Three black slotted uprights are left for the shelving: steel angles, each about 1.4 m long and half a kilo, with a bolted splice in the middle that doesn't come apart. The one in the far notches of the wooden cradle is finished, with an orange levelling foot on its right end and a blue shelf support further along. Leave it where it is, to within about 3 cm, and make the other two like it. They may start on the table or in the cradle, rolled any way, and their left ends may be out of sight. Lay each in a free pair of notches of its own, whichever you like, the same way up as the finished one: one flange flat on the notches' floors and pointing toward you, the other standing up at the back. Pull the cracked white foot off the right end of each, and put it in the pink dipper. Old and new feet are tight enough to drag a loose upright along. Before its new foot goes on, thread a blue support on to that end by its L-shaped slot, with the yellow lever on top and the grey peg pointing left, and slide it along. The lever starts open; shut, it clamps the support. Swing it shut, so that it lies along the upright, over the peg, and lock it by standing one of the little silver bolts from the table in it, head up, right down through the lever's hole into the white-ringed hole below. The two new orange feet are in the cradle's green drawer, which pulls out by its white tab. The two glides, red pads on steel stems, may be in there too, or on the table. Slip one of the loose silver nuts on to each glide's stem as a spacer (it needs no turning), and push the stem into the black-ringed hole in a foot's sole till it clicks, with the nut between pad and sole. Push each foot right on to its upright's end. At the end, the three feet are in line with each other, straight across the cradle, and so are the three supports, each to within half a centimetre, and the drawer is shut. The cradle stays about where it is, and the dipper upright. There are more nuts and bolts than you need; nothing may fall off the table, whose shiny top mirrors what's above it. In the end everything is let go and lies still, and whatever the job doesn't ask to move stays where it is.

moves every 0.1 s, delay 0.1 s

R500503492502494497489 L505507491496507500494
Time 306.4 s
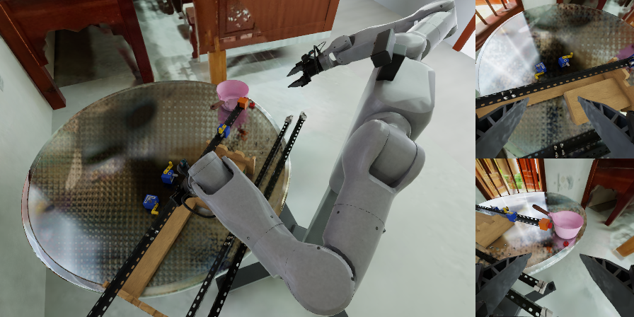C552 R556686508421561504507502600082e664603476 L459683359458584535564501577082e536623277

R499506484505487494489 L510515482493514499494
R498507480505485493481 L512520475491516498490
R498507479505485493487 L512520475491516498493
R498508479505485493481 L512518476491516499490
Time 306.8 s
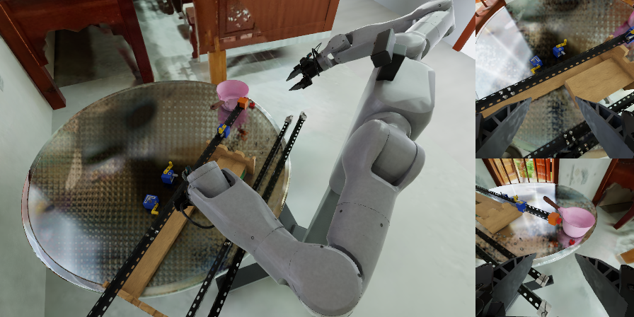C552 R556688502426567495490495599063e663603478 L463689353466587535579506562072e538619275

R498508479505485493487 L511518476491515499493
R498509479505484493484 L511518476491515499490
R498510479504484494490 L511518477492516499493
R497513480504485494487 L511517477492516498490
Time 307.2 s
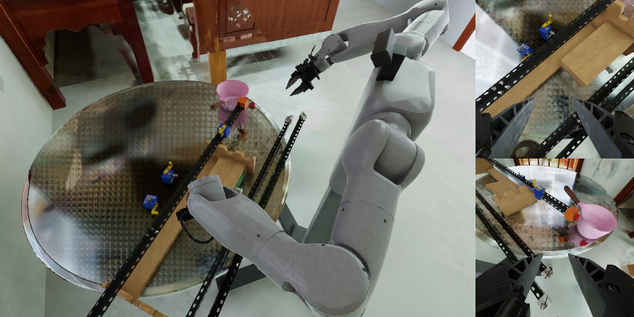C552 R556692494435575485467490594041e659603481 L468697344475592531591512540060e539615274

R498515480504485494491 L511518476491516498493
R498517480503484494491 L511517478492516499491
R499519480503483495495 L512518478492516499494
R498521480503483495495 L512519476491516499490
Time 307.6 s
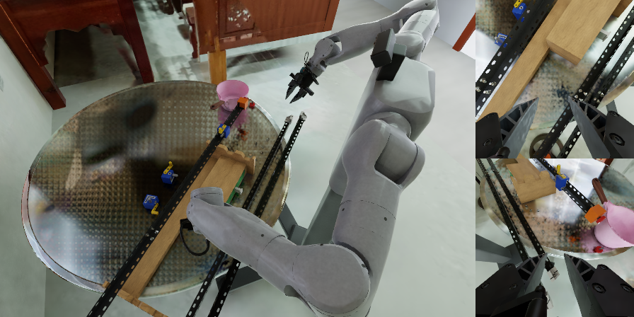C552 R555698486446581476446488583027e654605485 L473704335483596524598513514048e539614274

R498523480502484495500 L513519477491516498493
R498525479501483496500 L513519477492516498490
R499527479501483496500 L513519478492516498493
R500526480501484496500 L513518478492514498490
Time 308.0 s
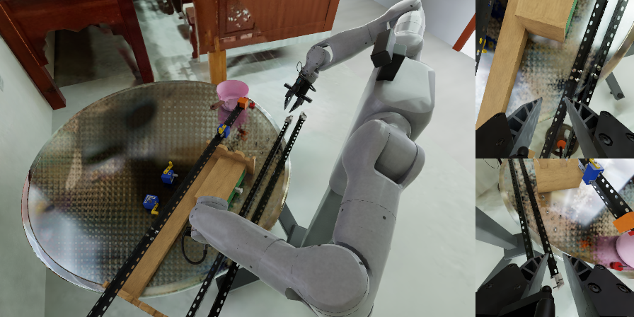C552 R555707479458585468427489567024e645609489 L478711326490598516599512488036e540614274

R500522482500486496500 L511515483493512499493
R500518486500489497500 L509512486495510499500
R499511492500494498500 L506507493497506499500
R500509493500495498500 L505506492497504499494
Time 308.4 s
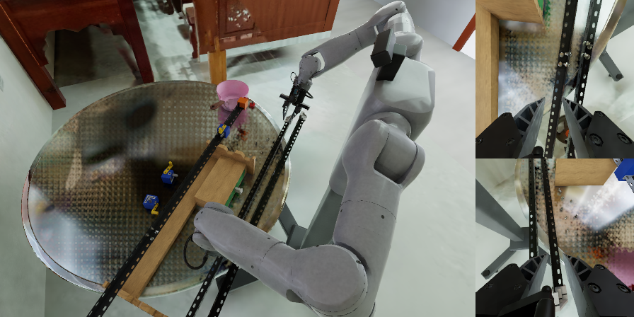C552 R554715473468587462416492553024e637612493 L481716320493599509595509471028e540614274

R501509494501495498500 L505507493497505499494
R501509493500495499500 L506507493498505499500
R501508494500496499500 L505506494498504499500
R502507496500496499500 L503504494498503499500
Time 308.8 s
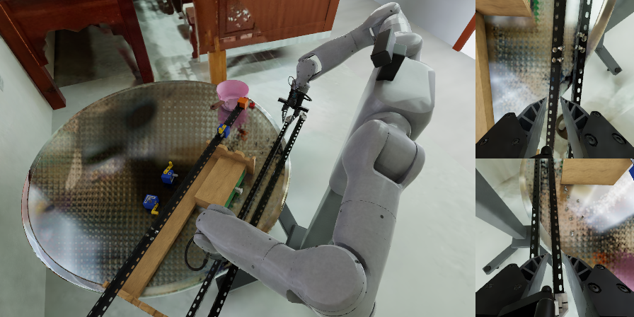C552 R554718470471587461412493548024e633614493 L483718317494600506593508465022e540615274

R501506496500496499500 L503504496498503499500
R501506497500497499500 L503504496498503500500
R501505496500497499500 L503504496499503500500
R502505496500497499500 L504504496499503500500
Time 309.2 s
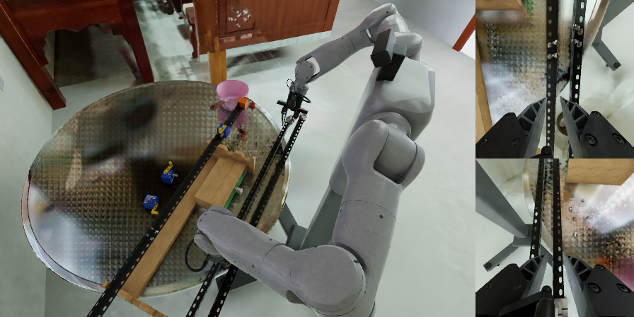C552 R554720469474588460410493543024e631615494 L484720316494600503592507461022e540615274

R501504497 L503503497
R501503499 L502501499
hold
hold
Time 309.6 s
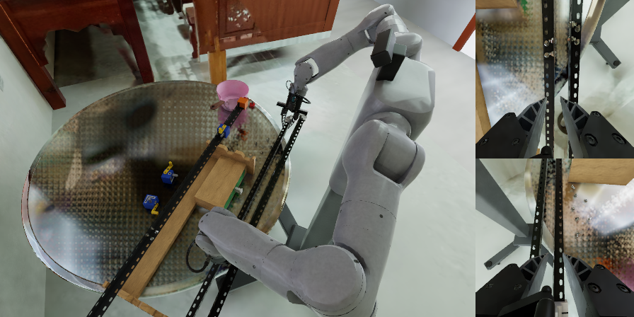C552 R554721468475588459409494542024e630616494 L484721315494600503591506459022e540615274

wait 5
R499509497 L501510499
R498516494 L501518499
R499513494 L502515500
R499511494 L500512501
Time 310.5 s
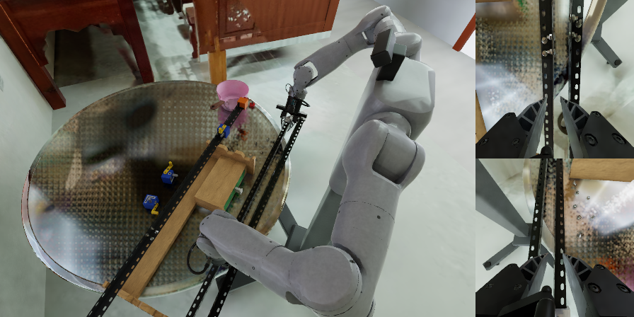C552 R554725467476588459409494542024e628617494 L485724315494600503591506458022e540617274

R497511495 L499512500
R498510494 L500512500
R498506497 L500507500
R499505498 L499506501
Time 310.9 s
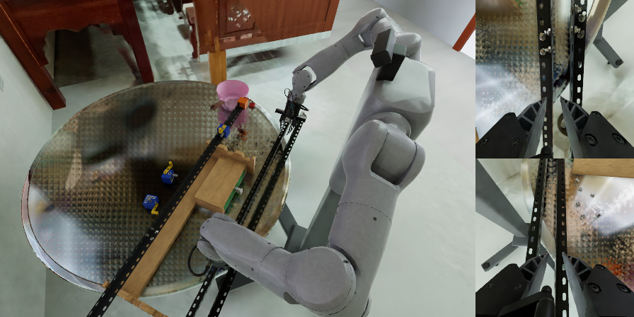C552 R553729465476588459409494541024e625619494 L485728315495600503591506459022e539620275

R498505498 L499507501
R498505497 L500507501
R498505497 L500506500
R498504497 L500506500
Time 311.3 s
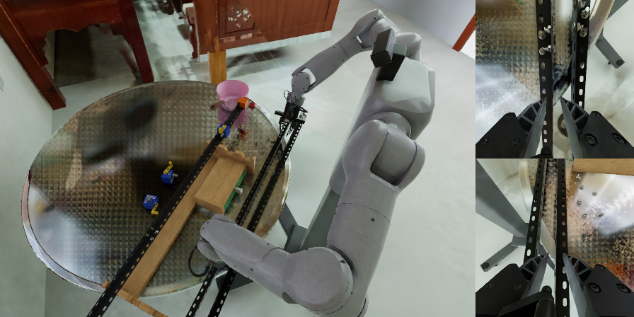C552 R553731464476588459409494541024e624620494 L484731315494600503591506459022e539622275

R499504497 L499506500
R499504498 L500505500
R499502499 L500502500
hold
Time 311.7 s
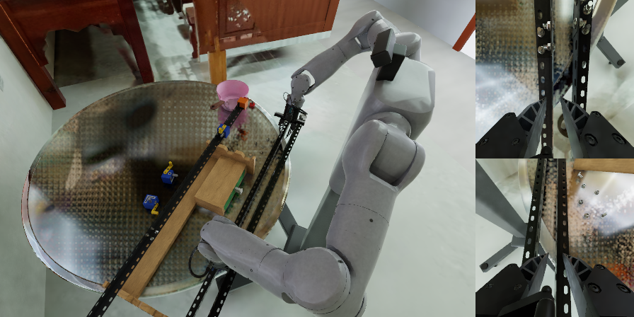C552 R553732464476588459409494541024e623621494 L484732315495600503591506459022e539623276

R499500500501500499477 L499501500500500499477
R499500501501500499477 L499501500500500499477
R499499500500500500491 L498500501500500500491
hold
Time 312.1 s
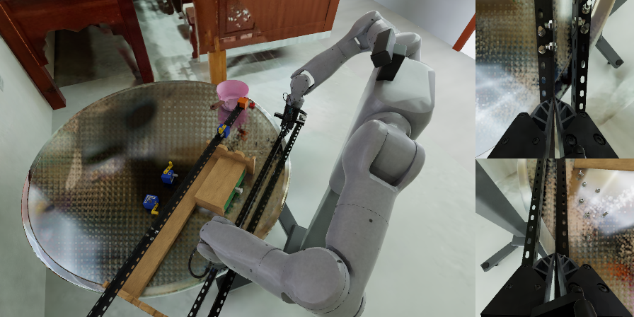C552 R553733464477588460409495541002e622621494 L485733314496600502591505458002e538623276

hold
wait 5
R499488499 L500488500
R499476499 L500476500
R496468500502500505499 L497467501502500504498
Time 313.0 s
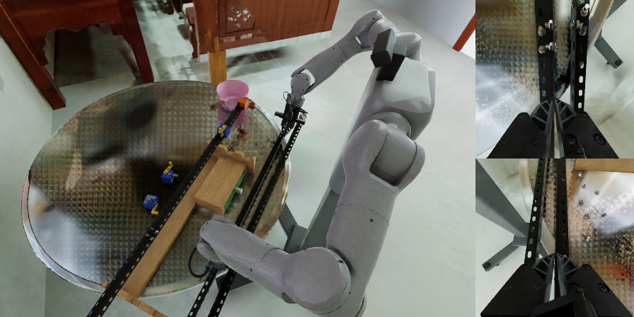C552 R553730464477588459409495541002e624620494 L485730314496600502591505458002e539621275

R495465501503500508499 L495464501504500508498
R496462499505500512499 L497462500506500512498
R495460500508501516499 L497460499507500516498
R495461499508501517499 L498462497506501516498
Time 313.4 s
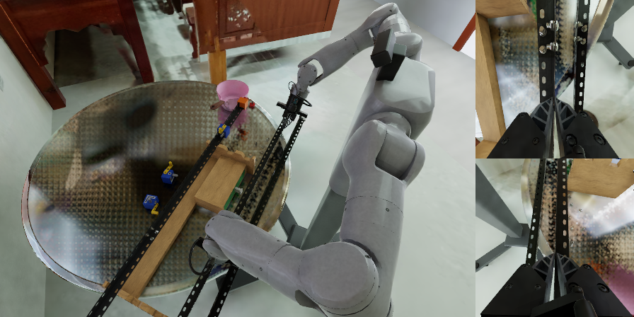C552 R551716464465587465411480540002e634614493 L482716315481598510589522460002e543606272

R494463498508500517499 L498465497506501515498
R486471498508500518499 L490473497507500515498
R478478498507500518499 L482480496507500516498
R474488496507500516499 L475488496507500516498
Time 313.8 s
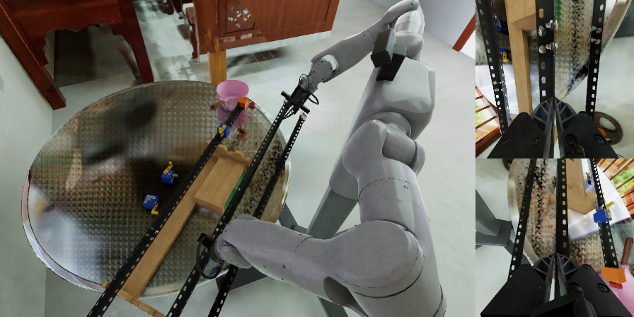C552 R546703464443578475420453537003e645609489 L477703315457588520581547464002e548590272

R471494496508500516499 L471493496507500516498
R468498495508500516499 L468496496508500517498
R467499495508499516499 L467497496508500517498
R466502495508499516499 L466500496508500516498
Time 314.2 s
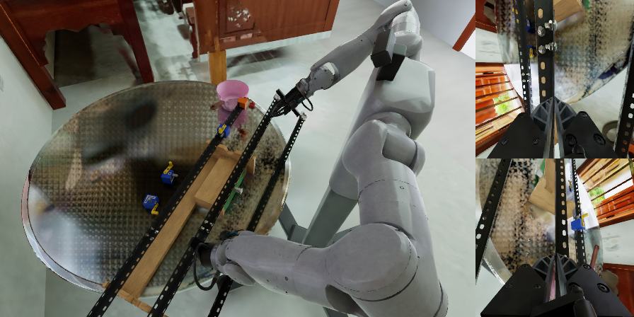C552 R532699463425564483435431530003e641611491 L464700314437572529566569470002e548592271

R466504495508499516499 L464501497508500516498
R480505496504499509499 L480502497504500509498
R480506496504500508499 L480503497504500509498
R473503497506500512499 L472501498506500513498
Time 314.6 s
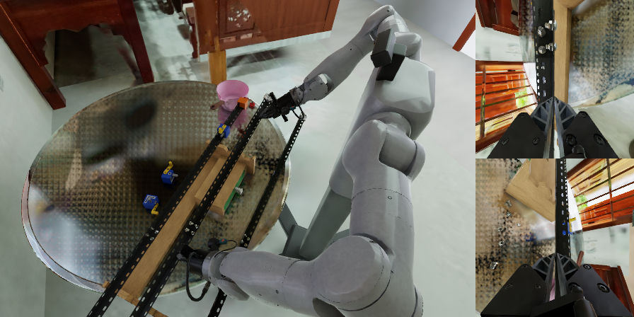C552 R521699462414549488450417524002e631617494 L453699313425556535551583477002e545601271

R478505496505499509499 L478503498505499510498
R483507496505499508499 L483505498504500508498
R483506497505500509499 L482503498504500509498
R484507497504500507499 L484505498503500507498
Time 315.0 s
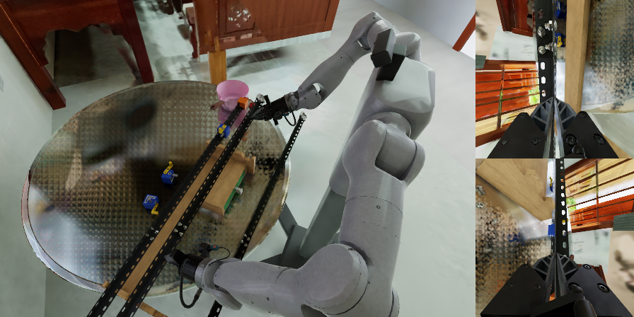C552 R512700461407536491463409518003e622622494 L444700312417541538537591483002e542611272

R488506498503500505499 L488504499503500506498
R493507498503500505499 L492504500503500505498
R497508499502500504499 L496505500502500504498
R499509499502500502499 L499506500
